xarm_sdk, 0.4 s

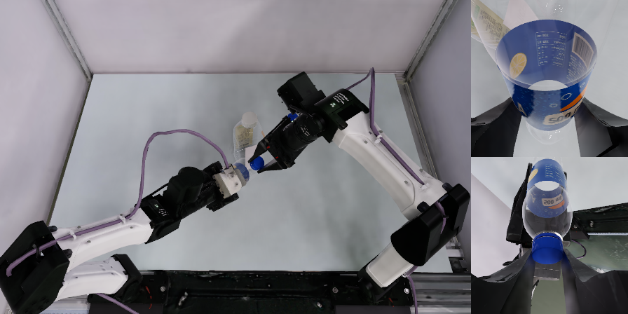R 233 -21 262, 12 50 -86, -60 -65 -46, 29. L 252 58 133, 63 -66 -40, -77 -49 -41, 49. Camera -175 16 959, 52 2 -86, 1 -100 -2
right.set_servo_cartesian([232.5, -21.1, 261.6, -151.9, 13.0, -36.0])
right.set_gripper_position(273)
left.set_servo_cartesian([251.5, 57.6, 132.6, -134.9, -55.0, -97.2])
left.set_gripper_position(460)

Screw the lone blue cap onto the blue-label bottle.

right.set_servo_cartesian([232.0, -21.2, 260.6, -151.9, 13.1, -35.5])
right.set_gripper_position(451)
left.set_servo_cartesian([249.2, 60.1, 125.8, -136.6, -54.3, -95.7])
left.set_gripper_position(87)
